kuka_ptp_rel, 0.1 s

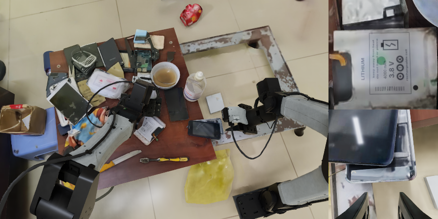R joints -13 103 48 -38 -34 -91, 274 -277 12, 9 55 -83, 98 -20 -3, 31. L joints -37 129 87 -16 -9 -13, 445 9 15, 52 -19 -83, -36 -93 -1, 97. Camera 146 12 768, 31 -9 -95, -25 -97 1

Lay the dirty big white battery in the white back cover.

R: GRIP(29.9)
L: GRIP(97.9)
